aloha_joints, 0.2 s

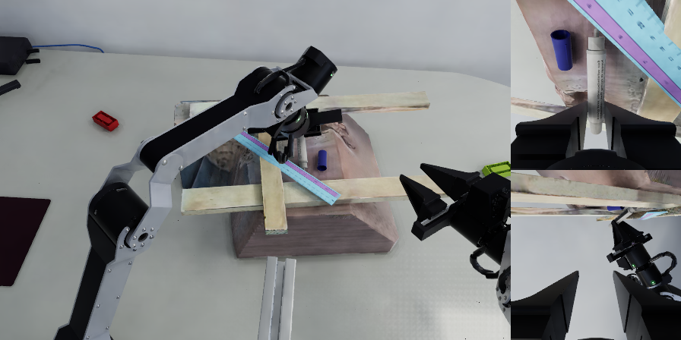R joints -8 49 28 9 -44 -7, 297 -208 273, 79 59 -15, -60 80 2, 43. L joints -39 123 118 -52 -11 -44, 436 -26 207, 54 -19 -82, -5 97 -25, 17. Camera -113 4 777, 61 6 -79, 10 -99 0
[-0.681, 2.139, 2.060, -0.912, -0.199, -0.760, 0.20, -0.133, 0.850, 0.493, 0.157, -0.775, -0.128, 0.49]

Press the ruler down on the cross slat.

[-0.676, 2.140, 2.056, -0.915, -0.191, -0.758, 0.32, -0.138, 0.837, 0.501, 0.159, -0.789, -0.137, 0.50]
